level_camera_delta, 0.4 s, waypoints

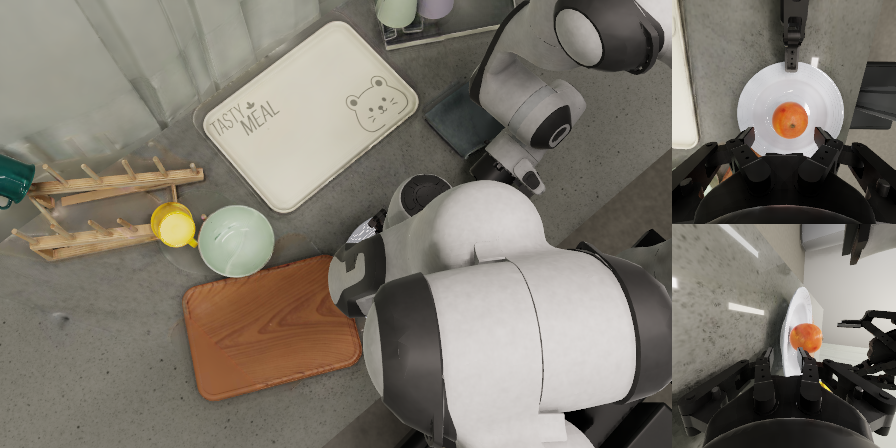R 201 1166 328, -65 43 -62, -31 -90 -29, 36. L 111 1094 255, -1 100 1, 70 1 -71, 85. Camera 1208, 0 96 27, 100 0 0

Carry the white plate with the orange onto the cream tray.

R484505486501500501499 L431367439499502499500
